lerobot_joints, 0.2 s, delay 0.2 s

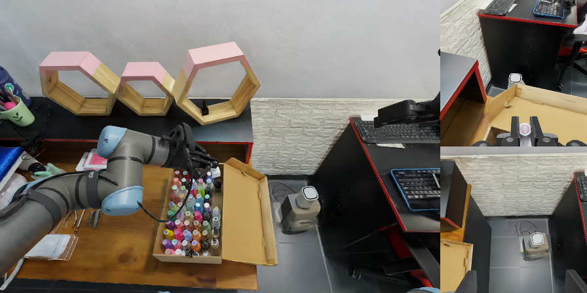R joints -73 -55 -110 -78 84 15, 379 -362 463, 49 1 -87, 0 -100 -1, 88. L joints -81 -82 -137 -42 40 77, 424 31 224, 22 -75 -62, -96 -29 1, 14. Camera 71 -2 791, 59 2 -80, 2 -100 -1
{"right_j1.pos": -72.8, "right_j2.pos": -55.0, "right_j3.pos": -110.0, "right_j4.pos": -77.8, "right_j5.pos": 83.6, "right_j6.pos": 15.1, "right_grip.pos": 100, "left_j1.pos": -80.6, "left_j2.pos": -82.1, "left_j3.pos": -136.6, "left_j4.pos": -41.8, "left_j5.pos": 40.5, "left_j6.pos": 77.3, "left_grip.pos": 15}

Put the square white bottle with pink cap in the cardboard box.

{"right_j1.pos": -72.8, "right_j2.pos": -55.0, "right_j3.pos": -110.0, "right_j4.pos": -77.8, "right_j5.pos": 83.6, "right_j6.pos": 15.1, "right_grip.pos": 100, "left_j1.pos": -78.9, "left_j2.pos": -82.7, "left_j3.pos": -132.9, "left_j4.pos": -71.1, "left_j5.pos": 41.7, "left_j6.pos": 112.3, "left_grip.pos": 0}
